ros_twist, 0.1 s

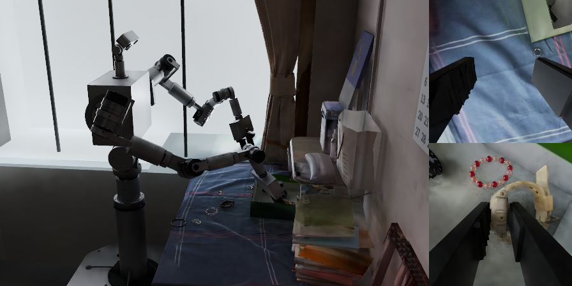R 603 -62 37, 44 23 -87, 47 -88 1, 21. L 465 250 143, 32 -13 -94, -35 -94 1, 64. Camera 512 -1773 921, -10 93 -34, 99 11 0

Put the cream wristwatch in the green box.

right_twist: {linear: {x: -0.012, y: -0.011, z: 0.062}, angular: {x: 0.00, y: 0.00, z: 0.00}}
right_gripper: {position: 0.028}
left_twist: {linear: {x: 0.000, y: 0.000, z: 0.000}, angular: {x: 0.00, y: 0.00, z: 0.00}}
left_gripper: {position: 0.064}
